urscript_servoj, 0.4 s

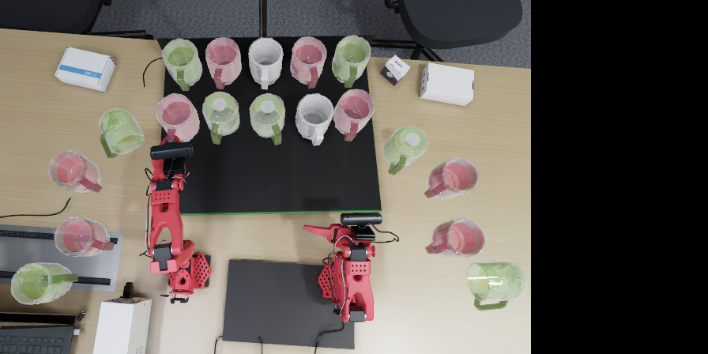R joints -4 -94 78 81 81, 112 -179 51, 42 3 -91, -11 -99 -8, 116. L joints -10 -18 32 15 -88, 287 236 140, 86 16 -49, -18 98 1, 12. Camera 2 0 919, 25 1 -97, 6 -100 0
servoj([-0.0731, -1.6378, 1.3576, 1.4135, 1.4099]) # right
rq_move(0) # right
servoj([-0.1742, -0.3065, 0.5571, 0.2628, -1.5400]) # left
rq_move(229) # left

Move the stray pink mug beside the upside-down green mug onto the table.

servoj([-0.2082, -0.3702, 0.6026, 0.2734, -1.5398]) # left
rq_move(255) # left
